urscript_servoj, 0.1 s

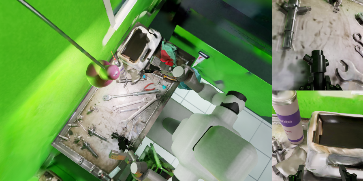R joints -8 14 1 -125 7 61 6, 466 -230 141, 80 12 -59, 16 -99 1, 70. L joints 41 17 -15 -132 -48 48 11, 325 292 49, 70 -14 -70, 12 -94 32, 23. Camera 358 28 1212, 6 -7 -100, -82 -57 -1
servoj([-0.1335, 0.2449, 0.0143, -2.1818, 0.1247, 1.0670, 0.1115]) # right
rq_move(0) # right
servoj([0.7153, 0.2917, -0.2654, -2.3026, -0.8437, 0.8326, 0.1996]) # left
rq_move(172) # left

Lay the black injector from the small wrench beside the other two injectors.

servoj([0.5489, 0.3193, -0.2222, -2.2232, -0.8647, 0.9008, 0.2269]) # left
rq_move(255) # left
